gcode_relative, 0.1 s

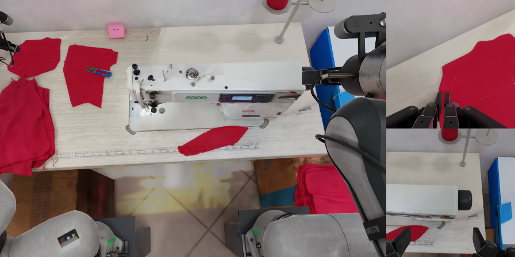R 344 -332 376, 46 0 -89, 1 -100 1, 89. L 693 593 31, 35 -6 -94, -42 -90 -9, 8. Camera 65 -8 908, 31 -4 -95, -6 -100 2

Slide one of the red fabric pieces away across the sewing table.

T2 G91 G1 X2.7 Y1.0 Z-0.8 A0.0 B0.0 C0.0 S0.3
